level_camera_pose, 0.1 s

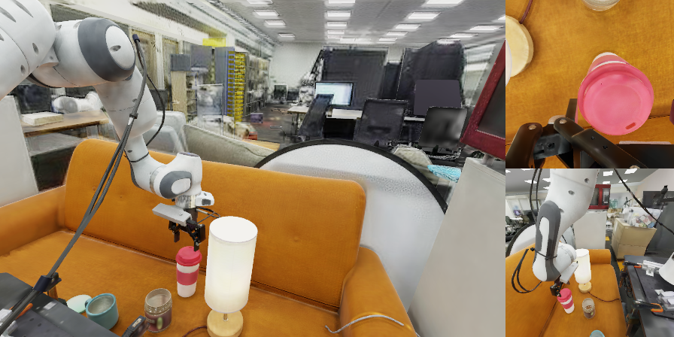R -207 586 759, -4 100 -7, -87 0 49, 88. Camera 800, 2 34 94, 100 -6 0
R448647440496600493413500549088

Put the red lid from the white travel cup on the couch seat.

R450648442497600494412500548088
